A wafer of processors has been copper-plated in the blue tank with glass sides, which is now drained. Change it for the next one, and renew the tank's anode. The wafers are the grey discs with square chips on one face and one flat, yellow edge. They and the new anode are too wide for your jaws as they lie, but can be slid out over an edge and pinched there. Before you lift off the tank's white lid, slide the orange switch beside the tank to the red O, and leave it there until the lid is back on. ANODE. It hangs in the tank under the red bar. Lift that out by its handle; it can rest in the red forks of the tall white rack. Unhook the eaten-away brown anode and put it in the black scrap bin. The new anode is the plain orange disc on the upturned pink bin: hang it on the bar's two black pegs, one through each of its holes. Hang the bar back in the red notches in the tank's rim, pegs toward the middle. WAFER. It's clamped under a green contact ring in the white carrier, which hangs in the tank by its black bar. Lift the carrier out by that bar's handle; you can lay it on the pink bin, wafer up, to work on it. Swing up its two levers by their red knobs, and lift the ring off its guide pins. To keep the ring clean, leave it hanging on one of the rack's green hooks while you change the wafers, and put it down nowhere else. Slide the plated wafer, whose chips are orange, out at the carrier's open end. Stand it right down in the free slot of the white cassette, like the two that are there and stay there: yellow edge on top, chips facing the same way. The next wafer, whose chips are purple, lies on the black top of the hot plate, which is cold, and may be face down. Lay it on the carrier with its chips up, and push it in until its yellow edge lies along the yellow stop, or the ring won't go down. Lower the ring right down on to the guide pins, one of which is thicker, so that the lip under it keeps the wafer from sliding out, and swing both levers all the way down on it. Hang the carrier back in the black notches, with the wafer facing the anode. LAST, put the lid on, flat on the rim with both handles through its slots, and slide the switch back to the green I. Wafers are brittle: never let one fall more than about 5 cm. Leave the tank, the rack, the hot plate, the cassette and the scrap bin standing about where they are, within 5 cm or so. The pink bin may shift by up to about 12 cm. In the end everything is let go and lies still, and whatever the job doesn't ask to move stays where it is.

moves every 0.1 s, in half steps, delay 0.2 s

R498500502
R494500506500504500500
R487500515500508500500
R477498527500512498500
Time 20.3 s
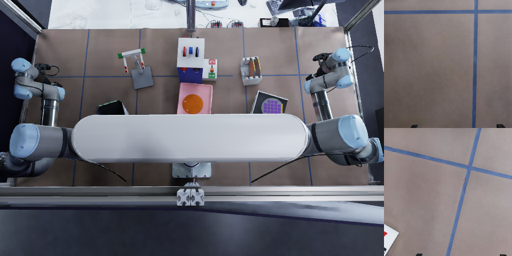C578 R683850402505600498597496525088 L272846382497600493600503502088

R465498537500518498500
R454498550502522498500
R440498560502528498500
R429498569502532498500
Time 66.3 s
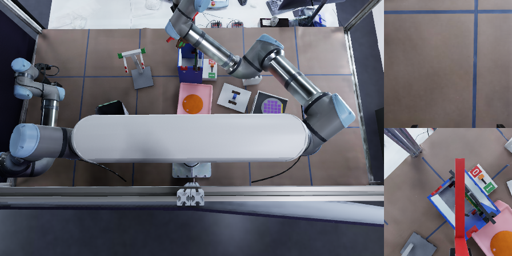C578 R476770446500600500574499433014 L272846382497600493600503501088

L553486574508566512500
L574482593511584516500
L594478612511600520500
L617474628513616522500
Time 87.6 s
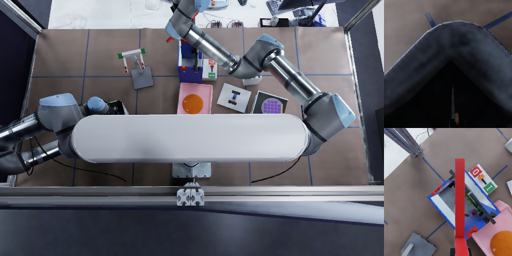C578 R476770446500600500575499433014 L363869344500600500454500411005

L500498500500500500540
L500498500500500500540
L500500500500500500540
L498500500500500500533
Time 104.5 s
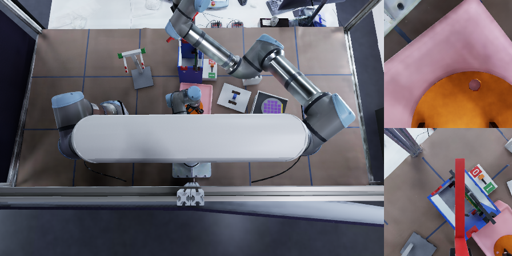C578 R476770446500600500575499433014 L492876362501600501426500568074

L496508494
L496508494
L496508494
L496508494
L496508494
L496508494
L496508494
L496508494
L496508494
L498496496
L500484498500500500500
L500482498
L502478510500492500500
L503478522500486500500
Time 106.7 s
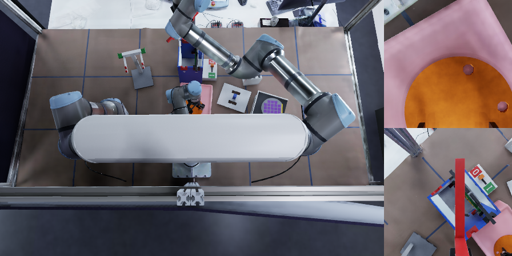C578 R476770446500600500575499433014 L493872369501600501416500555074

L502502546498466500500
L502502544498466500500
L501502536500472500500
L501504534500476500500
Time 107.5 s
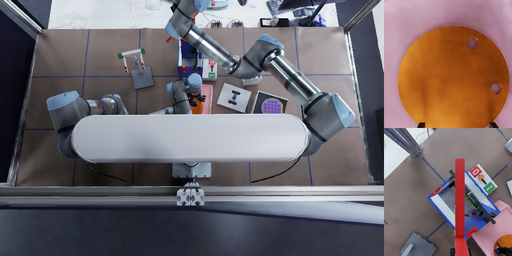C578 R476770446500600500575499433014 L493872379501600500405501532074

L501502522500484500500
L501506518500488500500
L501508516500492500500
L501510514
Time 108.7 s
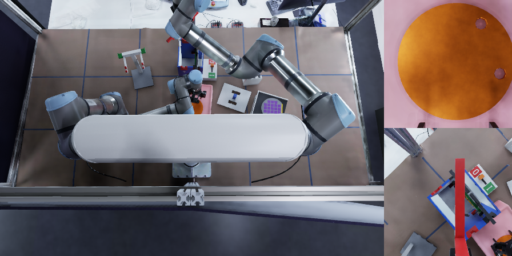C578 R476770446500600500575499433014 L494874384500600500402500522074

L500512500
L498512498
L498512498
L498512498
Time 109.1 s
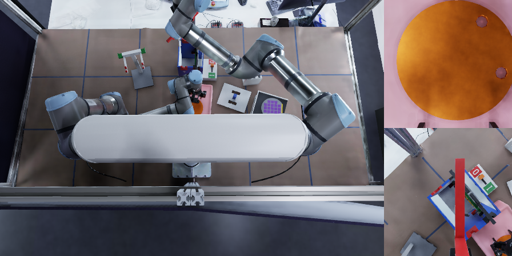C578 R476770446500600500575499433014 L494874385500600500402500522074

L498512498
L498514496
L498514496
L498514496
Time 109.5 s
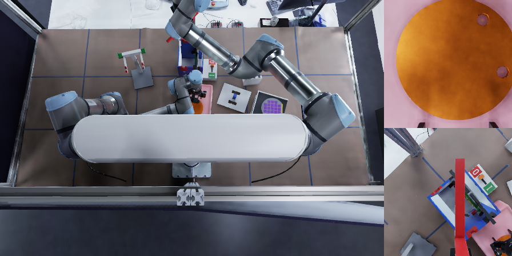C578 R476770446500600500575499433014 L494875385500600501402500522074

L498512496
L498510496
L496510496
L496508496
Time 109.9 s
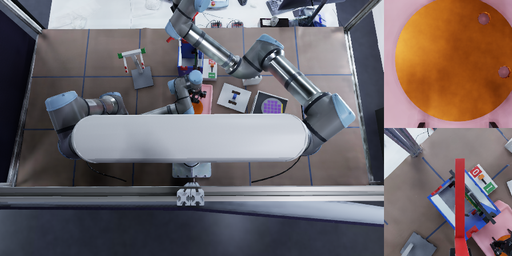C578 R476770446500600500575499433014 L494876385500600501402500522074

L496508496
L498506498
hold
hold
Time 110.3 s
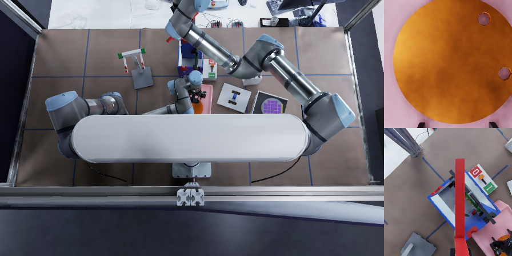C578 R476770446500600500575499433014 L494877385500600500402500522074

hold
L498500494
L498500488
L497500484
L495500480
L497500476498506500500
L500500500500500500500
hold
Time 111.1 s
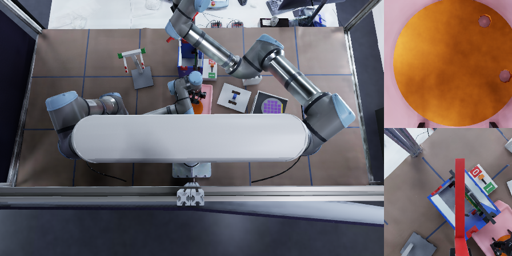C578 R476770446500600500575499433014 L494877384500600501402500522074

L500498504
L499498514
L499496514
L499494514
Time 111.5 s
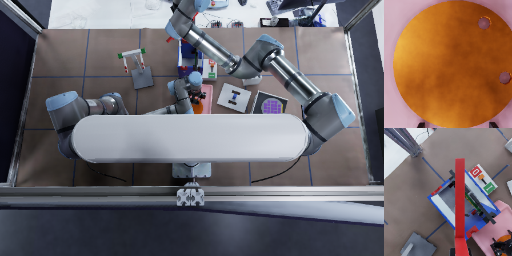C578 R476770446500600500575499433014 L494877384500600501403500522074

L500500500
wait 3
L500498500
L500496502498502500500
L500496502
L500496502
L500496502
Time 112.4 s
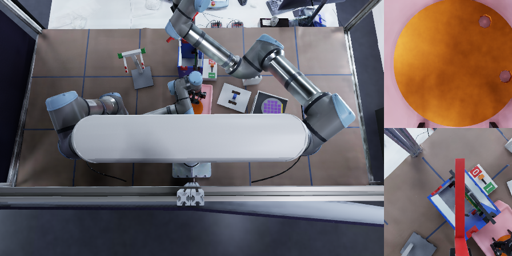C578 R476770446500600500575499433014 L494877384500600501402500522074

L500496502
L500496502
L500496502
L500496502
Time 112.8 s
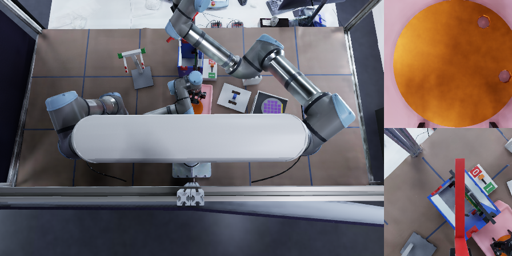C578 R476770446500600500575499433014 L494877384500600500403500523074

L500496502
L500496502
L500496502
L500496502
L500496502
L500496502
L500496500
L500496496
L498496492
L498498490
L499498482500504500500
L501498478500510500500
L503498474500514500500
L505498472500518500500
L505498472500520500500
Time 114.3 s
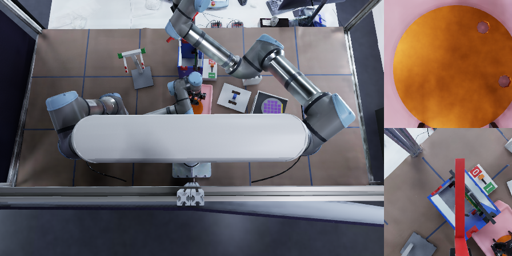C578 R476770446500600500575499433014 L493877382500600500403500524074

L505498472500520500500
L505498470500522500500
L503498470500522500500
L503498470500522500500
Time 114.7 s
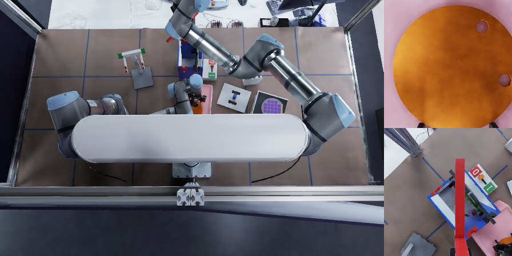C578 R476770446500600500575499433014 L494877379500600500405500531074

L501498470500522500500
L501498470500520500500
L501498472500520500500
L501498478500516500500
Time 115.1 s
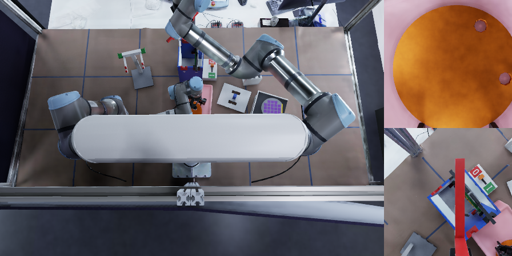C578 R476770446500600500575499433014 L494877375500600500408500540074

L499498480500516500500
L499498480500514500500
L499498482500514500500
L499498482500512500500
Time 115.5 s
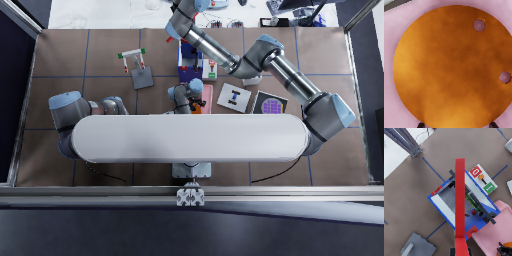C578 R476770446500600500575499433014 L494877372500600500411500546074

L499498482500512500500
L499498482500512500500
L499498484500510500500
L499498486500510500500
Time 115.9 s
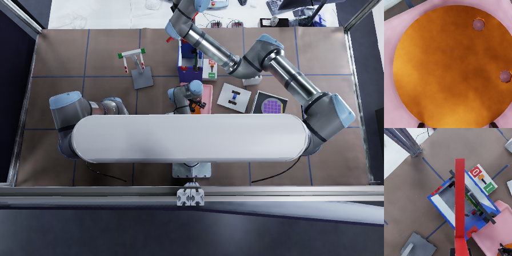C578 R476770446500600500575499433014 L494877370500600500414500551074

L498498488498510500500
L498498488498508500500
L498498490498508500500
L498498490500508500500
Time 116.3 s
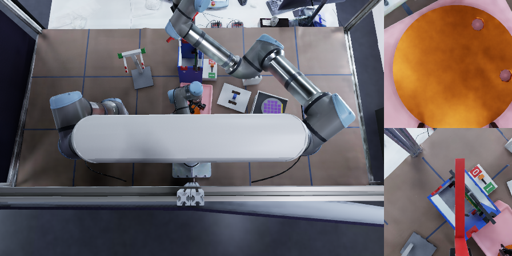C578 R476770446500600500575499433014 L494877369500600500416500555074

L500498490500506500500
L500498492
L500498492500506500500
L500498492
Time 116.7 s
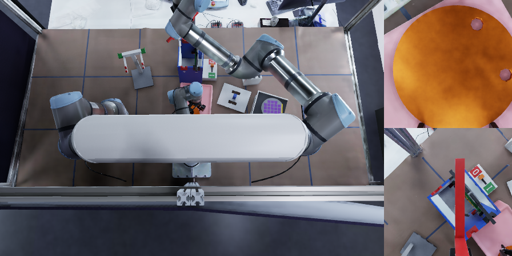C578 R476770446500600500575499433014 L494877368500600500418500557074

L498498492500506500500
L498498490500506500500
L498498490500506500500
L498498490500506500500
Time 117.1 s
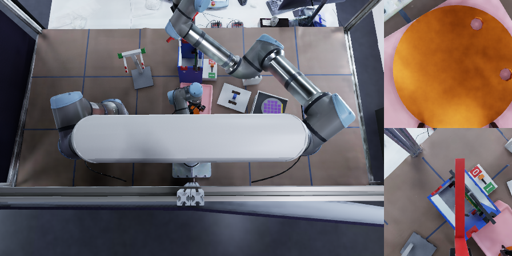C578 R476770446500600500575499433014 L494877367500600500419500559074

L498498492500506500500
L500498494
L500498496
hold
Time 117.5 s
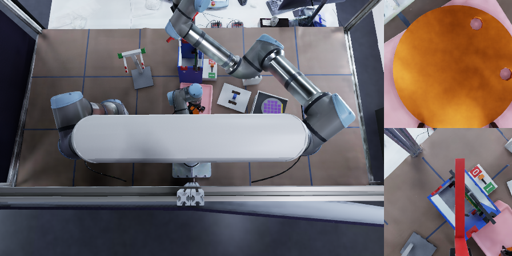C578 R476770446500600500575499433014 L494877366500600500420500561074

hold
hold
hold
hold
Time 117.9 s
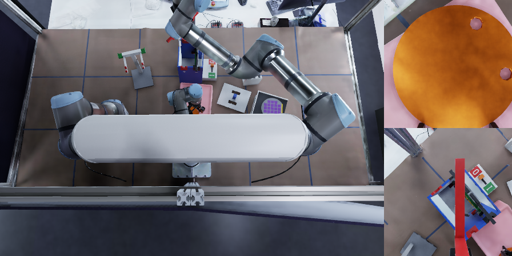C578 R476770446500600500575499433014 L494877365500600500421500562074

hold
L498498494500502500500
L496498488500506500500
L495498482500512500500
L495500476500518500500
L495500474500524500500
L495502472500526500500
L495502470500528500500
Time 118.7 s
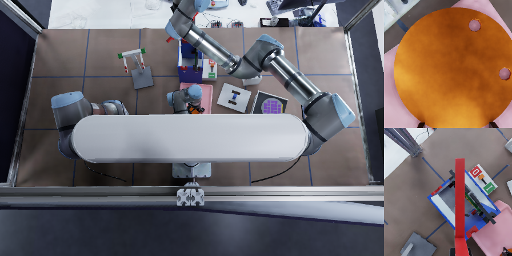C578 R476770446500600500575499433014 L493876363500600500424500565074

L493502470500528500500
L493502470500530500500
L491502470500530500500
L491502470500530500500
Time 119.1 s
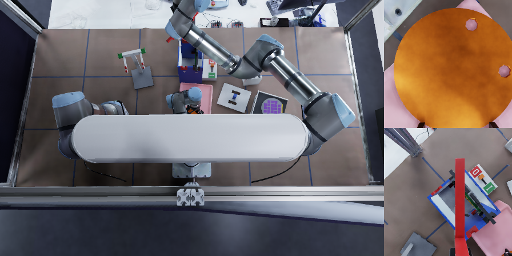C578 R476770446500600500575499433014 L493876360500600500432500573074

L489502470500530500500
L489504470500530500500
L487504468500530502500
L487504468500530502500
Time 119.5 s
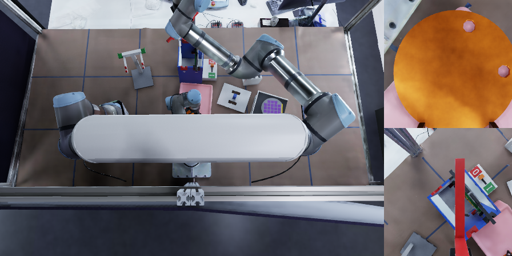C578 R476770446500600500575499433014 L492876357501600500442500581074

L485504469500530502500
L485504471500528502500
L483504471500528500500
L483504473500528500500
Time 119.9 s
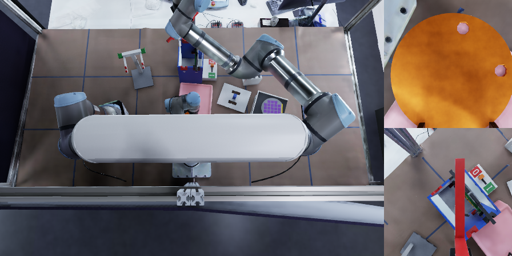C578 R476770446500600500575499433014 L491876353500600500452500588074

L483504473500530500500
L481504473500530500500
L481504475500528502500
L483504479500522502500
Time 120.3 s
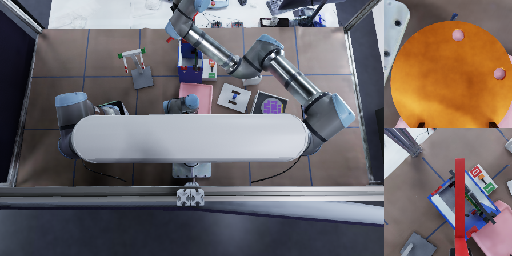C578 R476770446500600500575499433014 L489876350501600500463500593074

L487504484500516502500
L492504490500510502500
L500500496
L506496500
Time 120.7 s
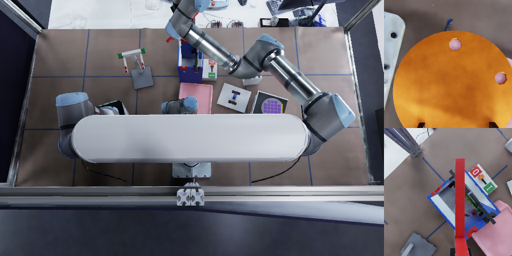C578 R476770446500600500575499433014 L487876348500600500472500596074

L508484500
L508472502
L508462502
L506462502
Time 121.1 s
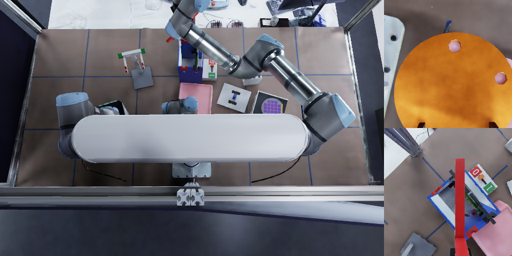C578 R476770446500600500575499433014 L487875347500600500474500597074

L504472504
L502482504
L502488504
L502494504
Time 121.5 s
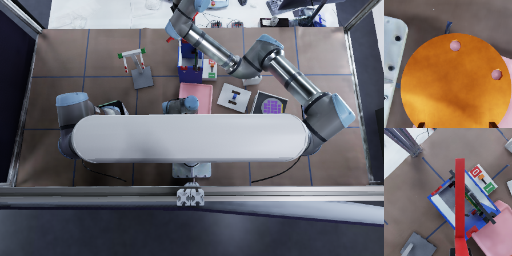C578 R476770446500600500575499433014 L488871347500600500474500597074

L502496504
L502498504
hold
hold
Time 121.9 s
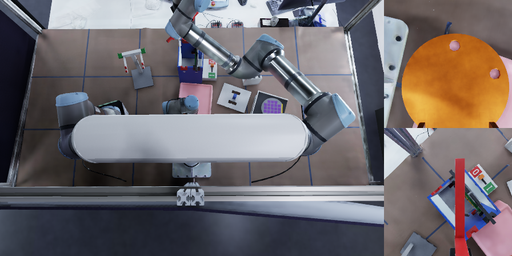C578 R476770446500600500575499433014 L488871347500600500474500597074

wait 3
L500482502
L498448504502504498500
L496428506
L496434506
L496452504
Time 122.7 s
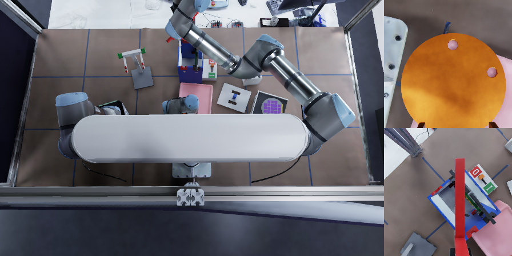C578 R476770446500600500575499433014 L488868348500600500474500597074

L498472502
L498486500
L500494500
hold
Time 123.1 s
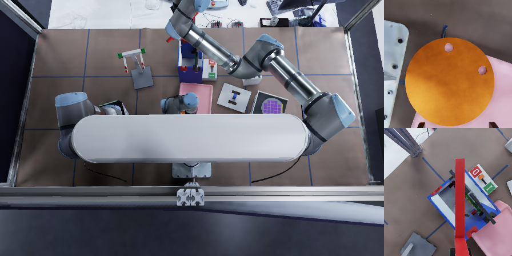C578 R476770446500600500575499433014 L488862348501600501476499597074

hold
L500504498
L500504498
L500504500
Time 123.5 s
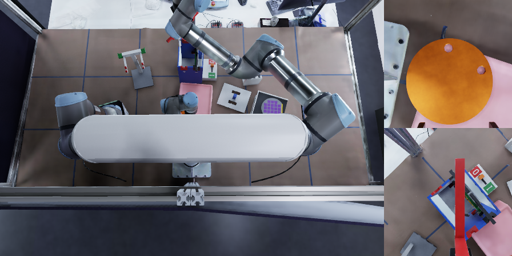C578 R476770446500600500575499433014 L488861348501600501476499597074

L500504500
L500504498
L498504498
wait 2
L506464500
L514394497498496502500
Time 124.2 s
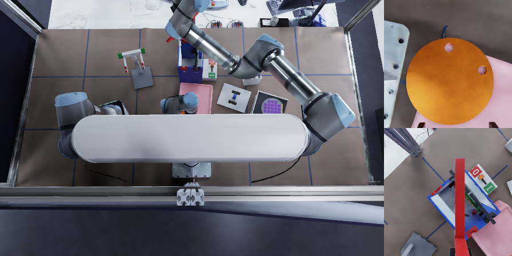C578 R476770446500600500575499433014 L488861348501600501476499597074

L516358497
L514370497
L508406500
L504444500
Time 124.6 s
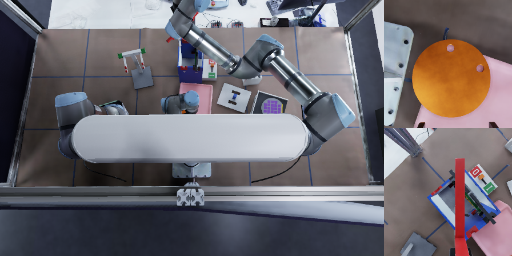C578 R476770446500600500575499433014 L489853348500600501475499597074

L502470502
L502482502
L502490502
L502492502
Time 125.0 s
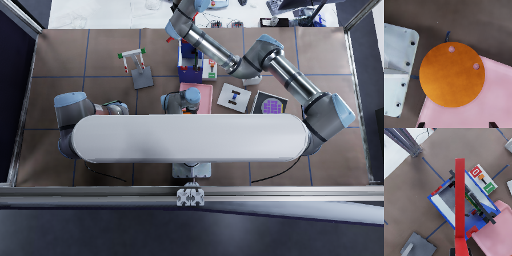C578 R476770446500600500575499433014 L489845347499600500474500597074

L500496502
hold
hold
hold
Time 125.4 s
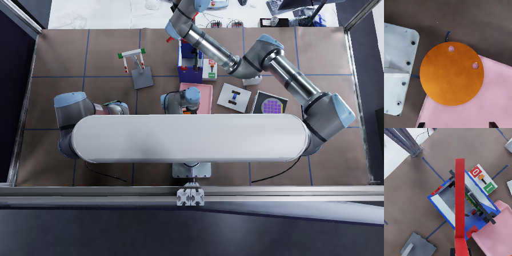C578 R476770446500600500575499433014 L490844348500600500474500597074

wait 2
L500502500500500500469
L500502500500500500469
L500502500500500500469
hold
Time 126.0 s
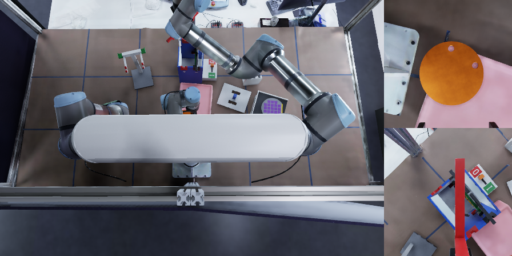C578 R476770446500600500575499433014 L490843348500600500474500597074

L500502500500500500478
L500502500500500500493
hold
hold
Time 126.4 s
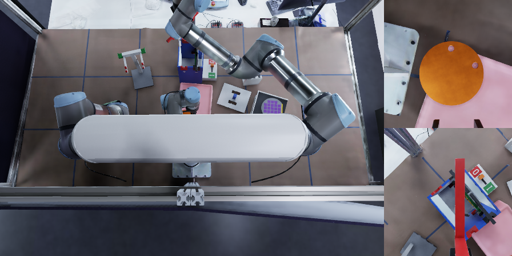C578 R476770446500600500575499433014 L490844348500600500474500597043

hold
L490504504502498502500
L463518517512492510500
L423534537525486519500
L378546559541480526500
L343548578555478534500
L319540591567478537500
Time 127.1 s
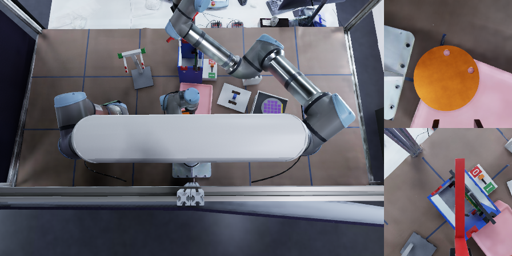C578 R476770446500600500575499433014 L486846350497600505472495596043

L314524597573480537500
L323506593575484533500
L349492582567490527500
L388484562553494520500
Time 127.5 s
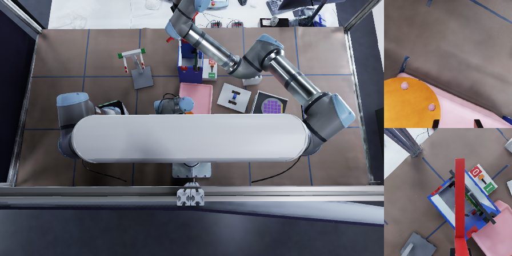C578 R476770446500600500575499433014 L465852360480594528466466588043

L428486541535498513500
L459488524520498507500
L478492511510500504500
L490496504
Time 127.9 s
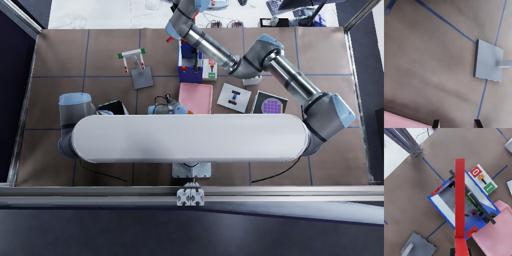C578 R476770446500600500575499433014 L450851368470582548467444576043

L496498502
hold
hold
L498500500502500500500
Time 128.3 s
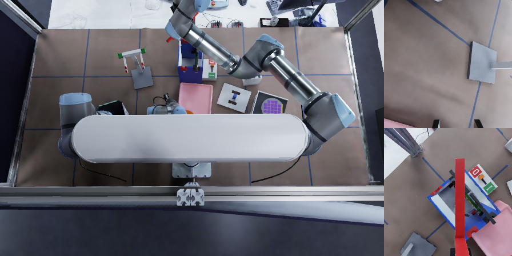C578 R476770446500600500575499433014 L448850370469580551468441574043

L488504504506500504500
L474510509514500507500
L459516518522502511500
L445520524531504517500
L433522531539508521500
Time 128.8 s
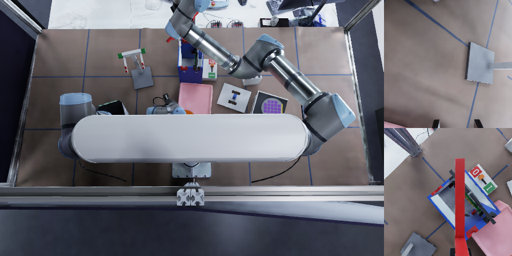C578 R476770446500600500575499433014 L447850370469579553469438572043

L425522533547514524500
L423518533555520526500
L427512531559528526500
L435506525563536524500
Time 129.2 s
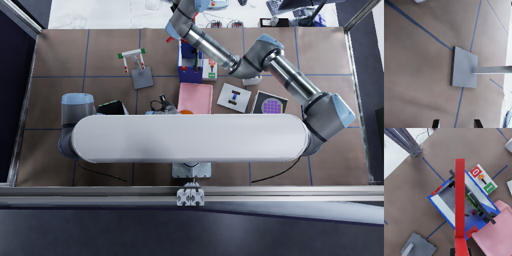C578 R476770446500600500575499433014 L439853373464567565476426563043

L449502516565544522500
L466498503565552520500
L486496489563562516500
L503496470558570512500
